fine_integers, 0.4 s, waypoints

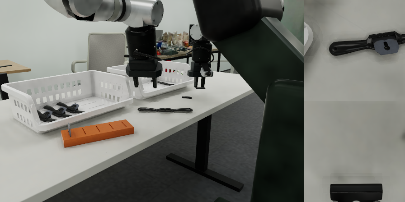R 205 -310 46, 1 2 -100, 64 77 2, 22. L 165 90 127, 20 -32 -93, -84 -54 0, 52. Camera -387 640 307, 66 -69 -30, -73 -69 0
20544,-31007,4553,-10621,-29550,-333,2193,16495,9017,12697,25602,-13933,5000,5236

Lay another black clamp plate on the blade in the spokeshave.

20276,-30434,6353,-9354,-30119,-824,1776,16423,9001,12674,25607,-13935,4995,5215
